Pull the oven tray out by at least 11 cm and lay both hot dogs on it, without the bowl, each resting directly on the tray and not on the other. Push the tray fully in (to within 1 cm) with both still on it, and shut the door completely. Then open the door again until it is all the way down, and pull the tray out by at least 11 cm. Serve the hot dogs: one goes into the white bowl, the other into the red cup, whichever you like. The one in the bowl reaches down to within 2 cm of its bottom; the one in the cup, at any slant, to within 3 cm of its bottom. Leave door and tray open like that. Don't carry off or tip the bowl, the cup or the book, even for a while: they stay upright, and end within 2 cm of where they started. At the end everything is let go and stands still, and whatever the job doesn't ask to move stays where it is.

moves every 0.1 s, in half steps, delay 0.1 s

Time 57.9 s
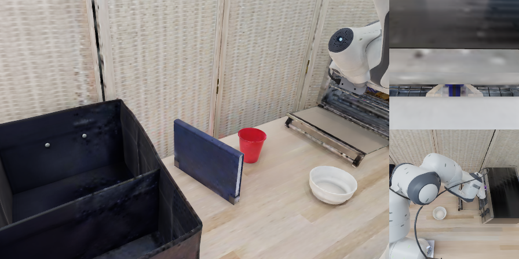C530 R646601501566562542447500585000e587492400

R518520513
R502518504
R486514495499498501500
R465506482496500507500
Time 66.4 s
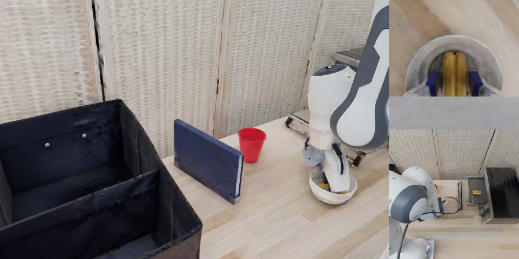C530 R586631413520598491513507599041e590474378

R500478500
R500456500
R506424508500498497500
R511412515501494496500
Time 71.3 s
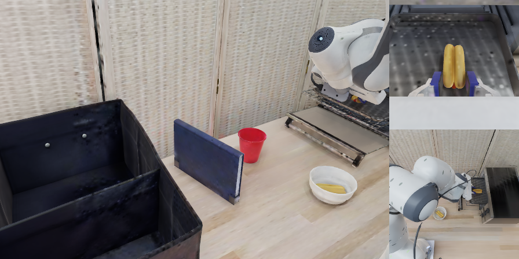C530 R625598483563567538449500586032e595478385

R439454472484500524500
R409482461478500534500
R384502453470500543500
R383500451470500546500
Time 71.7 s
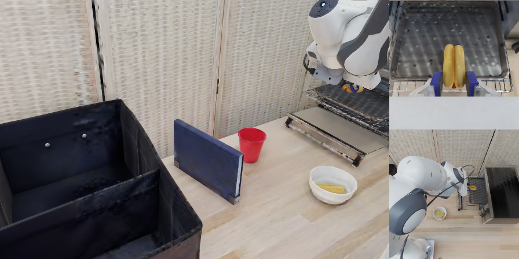C530 R611591478550581530448500586032e594472374

R380498452469500550500
R381500450469498550500
R378500447466498550500
R374498449466498553500
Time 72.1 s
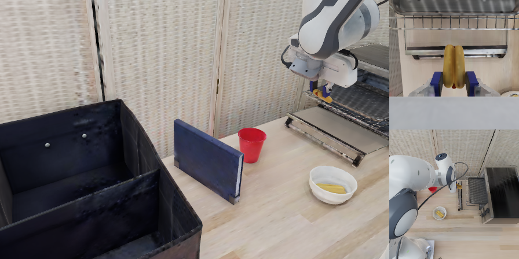C530 R586591468518598511448500585032e591470368

R371496449466498553500
R370496451468498554500
R371498452469500553500
R374502455470500551500
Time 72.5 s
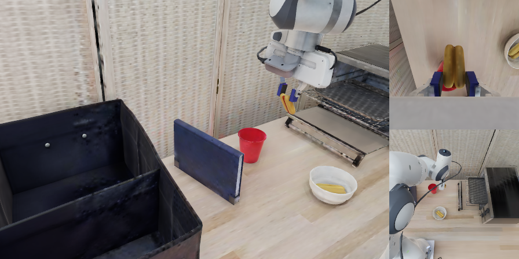C530 R556590455477596485447501585032e589470369

R402524466477498538500
R425544476483498528500
R464570489492500515500
R486580498499502507500
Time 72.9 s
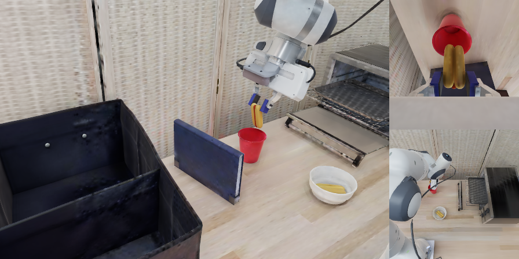C530 R541597449459587473446501584032e587473375

R500574503
R496562502
R495542503
R495532503
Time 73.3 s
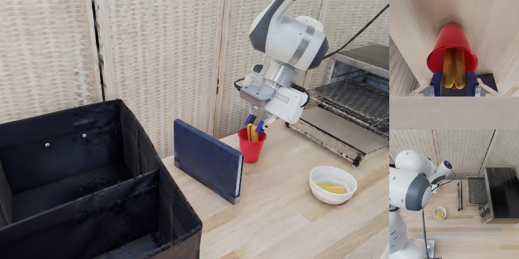C530 R541611449458587473446500584032e587478384

R496516502
R496504502
R496496502
hold
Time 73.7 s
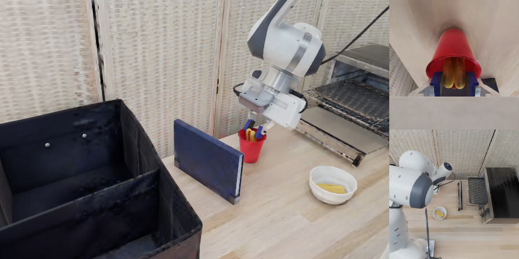C530 R541614450458587473446500584032e587480387

hold
hold
hold
hold
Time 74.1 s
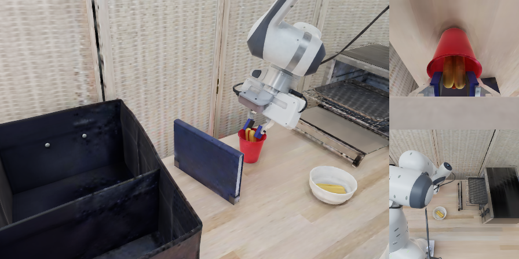C530 R540614450457586473447500585032e587480387

hold
R501500499500500500514
R500500500500500500508
hold
hold
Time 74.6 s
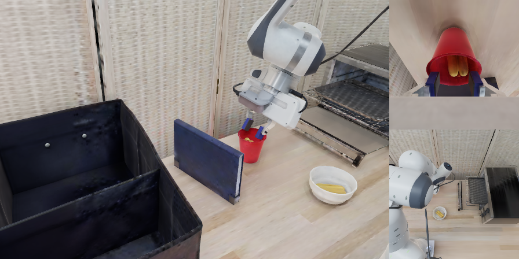C530 R540614449457586473447500585041e587480387

hold
hold
hold
R501480501
R501458501
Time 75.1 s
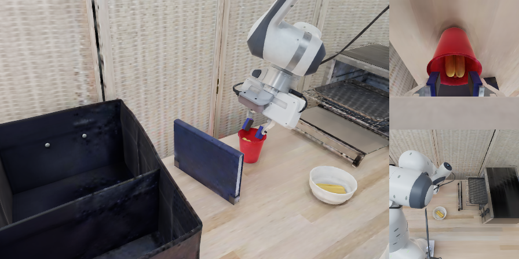C530 R540613450457586473447500585040e587479386

R513426506499500499529
R526414510499498499529
R533422514499498499517
R529438515
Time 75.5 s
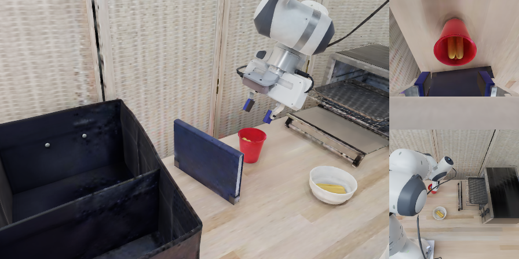C530 R543599452457586473446499584068e588475378

R518464510
R513476506
R507490501
R506496500
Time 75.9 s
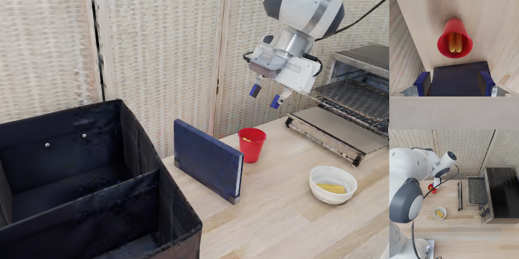C530 R547591454457586473446500584068e589473374

hold
hold
hold
hold
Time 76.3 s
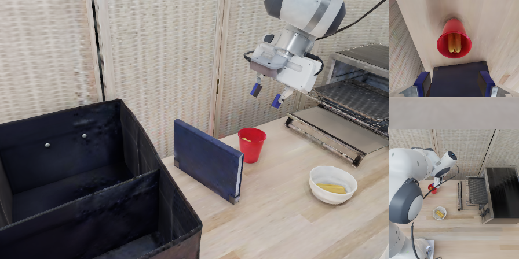C530 R547591454457586473446500584068e589472374

hold
hold
hold
hold
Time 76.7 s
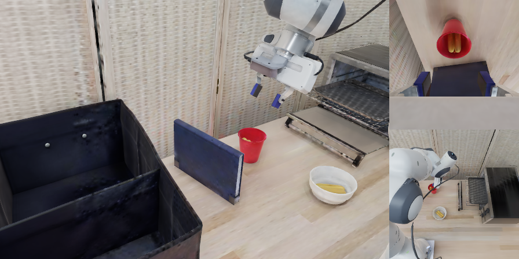C530 R547591454458586473446500584068e589472374

hold
hold
hold
hold
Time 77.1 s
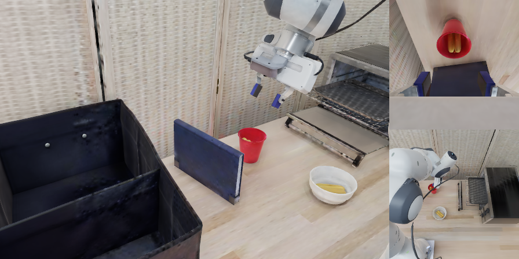C530 R547591454458586473446500584068e589472374

hold
hold
hold
hold
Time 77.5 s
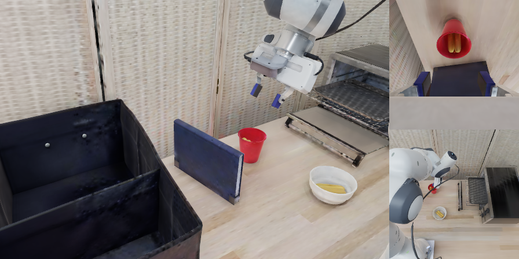C530 R547591454458586473446500584068e589472374

done
